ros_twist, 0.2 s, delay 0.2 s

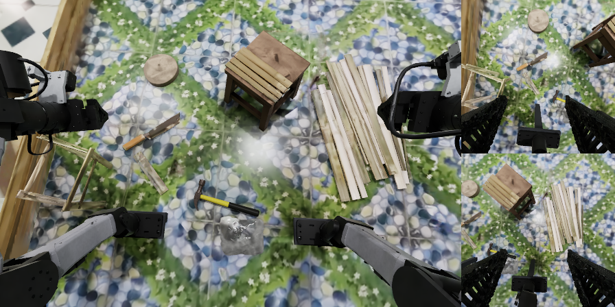R 272 -352 608, 45 1 -89, 2 -100 0, 94. L 273 360 519, 37 1 -93, 12 -99 4, 90. Camera 81 -17 1005, 22 3 -97, 4 -100 -2

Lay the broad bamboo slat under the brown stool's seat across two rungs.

right_twist: {linear: {x: 0.000, y: 0.000, z: 0.000}, angular: {x: 0.00, y: 0.00, z: 0.00}}
right_gripper: {position: 0.094}
left_twist: {linear: {x: 0.001, y: 0.004, z: -0.124}, angular: {x: -0.03, y: 0.13, z: 0.13}}
left_gripper: {position: 0.083}
